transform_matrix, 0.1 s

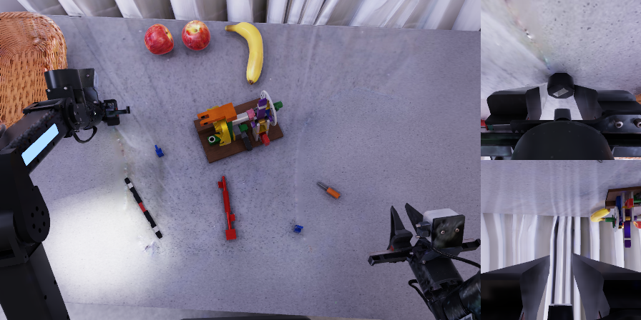R 256 -287 190, 91 9 -40, -9 100 0, 24. L 559 324 16, 49 1 -87, -5 100 -2, 36. Camera 156 -5 766, 34 -1 -94, -3 -100 0
right matrix: -0.401 -0.095 0.911 0.256 -0.037 0.995 0.087 -0.287 -0.915 0.001 -0.403 0.190; gripper: 0.024
left matrix: -0.871 -0.053 0.488 0.559 -0.057 0.998 0.007 0.324 -0.487 -0.022 -0.873 0.016; gripper: 0.036

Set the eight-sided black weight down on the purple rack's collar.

right matrix: -0.401 -0.095 0.911 0.257 -0.038 0.995 0.088 -0.287 -0.915 0.001 -0.403 0.190; gripper: 0.023
left matrix: -0.872 -0.055 0.486 0.558 -0.058 0.998 0.008 0.324 -0.486 -0.021 -0.874 0.019; gripper: 0.021
